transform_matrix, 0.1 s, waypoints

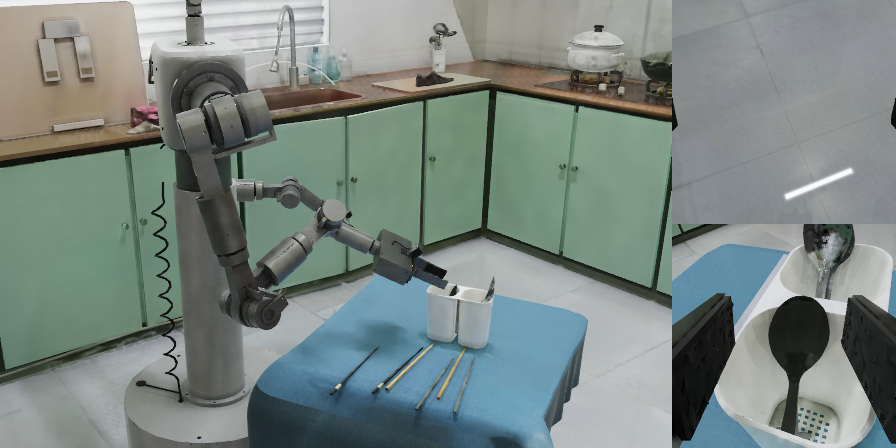R 517 -325 154, 85 -32 -42, -38 -92 -7, 45. L 565 427 -18, 75 2 -66, -1 -100 -4, 94. Base. Camera -252 -1910 930, 28 90 -34, 95 -30 0
right matrix: 0.369 -0.379 0.848 0.517 -0.218 -0.923 -0.318 -0.325 0.903 -0.068 -0.424 0.154; gripper: 0.045
left matrix: 0.660 -0.007 0.751 0.565 -0.032 -0.999 0.018 0.427 0.751 -0.036 -0.660 -0.018; gripper: 0.094
base: 0.000 0.000 0.000

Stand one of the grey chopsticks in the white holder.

right matrix: 0.372 -0.381 0.846 0.512 -0.222 -0.922 -0.318 -0.322 0.901 -0.069 -0.428 0.159; gripper: 0.043
left matrix: 0.658 0.001 0.753 0.565 -0.025 -0.999 0.023 0.427 0.753 -0.034 -0.657 -0.018
